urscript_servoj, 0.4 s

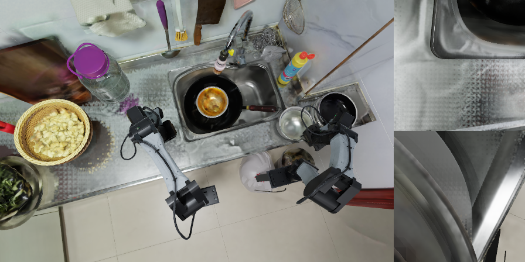R joints -48 63 34 -56 -16 23, 145 -321 67, 26 12 -96, -90 -32 -28, 8. L joints 19 89 81 -80 25 8, 281 252 192, 16 -39 -91, 16 -89 42, 25. Camera 56 207 1085, 23 -6 -97, -25 -97 0
servoj([-0.8295, 1.1035, 0.5974, -0.9735, -0.2719, 0.4075]) # right
rq_move(234) # right
servoj([0.3352, 1.5620, 1.4078, -1.3969, 0.4366, 0.1331]) # left
rq_move(190) # left

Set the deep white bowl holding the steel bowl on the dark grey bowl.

servoj([-0.8352, 1.0803, 0.7042, -1.1062, -0.2756, 0.4061]) # right
rq_move(255) # right
rq_move(188) # left
